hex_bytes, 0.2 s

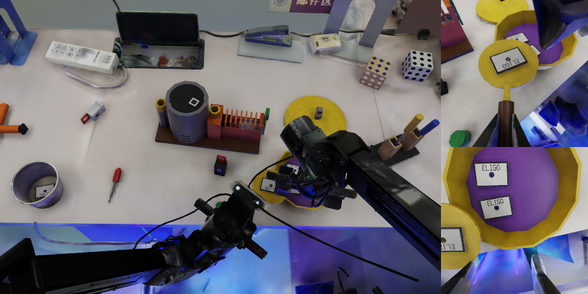R 181 738 283, 3 99 12, 97 0 -24, 56. L 66 759 254, 53 58 62, 76 -1 -64, 16. Camera 840, 1 88 47, 100 -1 0

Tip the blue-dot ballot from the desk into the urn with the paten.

83C94F8358078B27D55AC8807F68CB80D818805FFF
